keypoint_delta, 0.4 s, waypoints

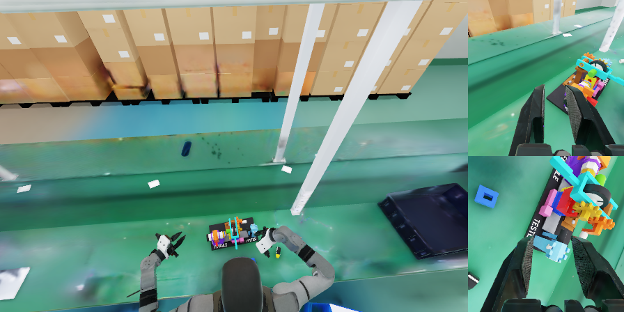R 105 974 318, -58 79 17, -51 -52 68, 37. L -249 895 310, 59 23 78, 80 0 -60, 20. Camera 1129, -1 75 66, 100 1 0

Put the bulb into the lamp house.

R519539500594525488565559461 L500500500496500503503500497
